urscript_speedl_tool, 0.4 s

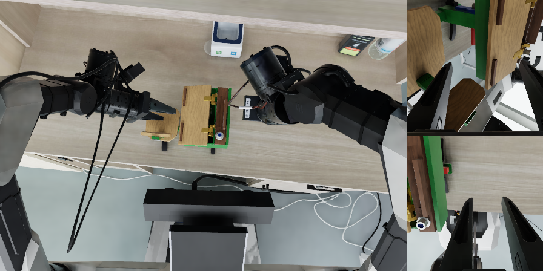R 130 604 200, -2 96 28, 100 4 -6, 27. L -93 661 210, 83 56 -3, 56 -83 -3, 64. Camera 830, 0 97 23, 100 0 0

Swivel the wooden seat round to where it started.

speedl(in_tool([0.000, 0.000, 0.000, 0.00, 0.00, 0.00]), a=5) # right
rq_move(189) # right
speedl(in_tool([-0.068, 0.068, -0.083, 1.16, 0.27, 0.19]), a=5) # left
rq_move(41) # left
